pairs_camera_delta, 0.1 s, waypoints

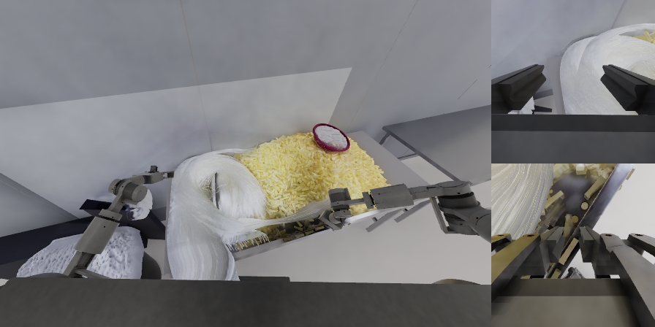R 441 334 931, 22 42 88, 75 50 -43, 21. L -454 53 943, 2 -9 100, 100 0 -2, 74. Base. Camera 990, 0 -67 -74

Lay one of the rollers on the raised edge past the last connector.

R: position x=+4 y=-3 z=+3 rotation rx=-1.4 ry=-6.1 rz=-4.9 grip=+7 | L: position x=+1 y=+0 z=+0 rotation rx=+0.1 ry=-0.1 rz=-0.1 | base forward=+0 left=+0 turn_left=+0.0
